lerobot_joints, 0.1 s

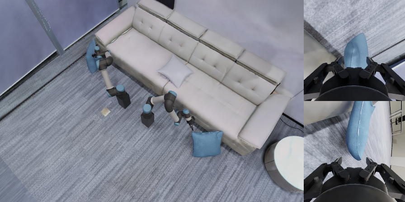R joints -252 -50 115 -195 -117 -44, 223 -868 331, -25 -68 -69, -51 -51 69, 85. L joints -118 -45 76 -139 -79 186, 223 1043 371, -2 36 -93, -84 50 21, 85. Camera -813 -1030 2933, 35 30 -89, 64 -76 0
{"right_j1.pos": -252.1, "right_j2.pos": -49.9, "right_j3.pos": 114.8, "right_j4.pos": -194.6, "right_j5.pos": -117.0, "right_j6.pos": -44.3, "right_grip.pos": 100, "left_j1.pos": -118.4, "left_j2.pos": -45.4, "left_j3.pos": 76.1, "left_j4.pos": -138.5, "left_j5.pos": -79.1, "left_j6.pos": 185.7, "left_grip.pos": 100}

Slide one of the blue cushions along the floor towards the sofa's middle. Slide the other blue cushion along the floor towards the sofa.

{"right_j1.pos": -252.5, "right_j2.pos": -49.7, "right_j3.pos": 114.4, "right_j4.pos": -194.2, "right_j5.pos": -116.4, "right_j6.pos": -44.4, "right_grip.pos": 100, "left_j1.pos": -118.4, "left_j2.pos": -44.7, "left_j3.pos": 75.8, "left_j4.pos": -138.8, "left_j5.pos": -79.0, "left_j6.pos": 185.8, "left_grip.pos": 99}
